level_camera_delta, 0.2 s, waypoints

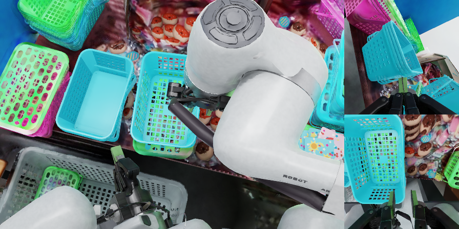R 56 695 228, -3 100 4, 99 4 -13, 31. L -134 857 168, -39 10 91, 35 -90 26, 0. Camera 954, 0 96 29, 100 0 0

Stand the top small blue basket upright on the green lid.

R502493491496499505499 L500500500500500500501
